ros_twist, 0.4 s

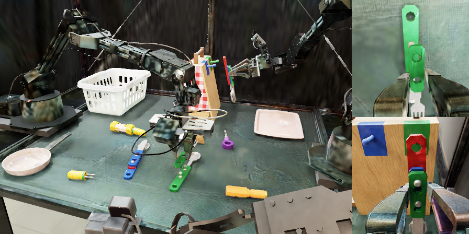R 355 -107 151, -8 97 -24, 100 8 0, 21. L -121 -64 55, 0 1 -100, 2 100 1, 19. Camera -727 -251 432, 87 29 -40, 32 -95 0

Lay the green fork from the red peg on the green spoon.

right_twist: {linear: {x: 0.000, y: 0.000, z: 0.000}, angular: {x: 0.00, y: 0.00, z: 0.00}}
right_gripper: {position: 0.000}
left_twist: {linear: {x: 0.001, y: -0.001, z: -0.032}, angular: {x: -0.01, y: 0.01, z: 0.01}}
left_gripper: {position: 0.000}
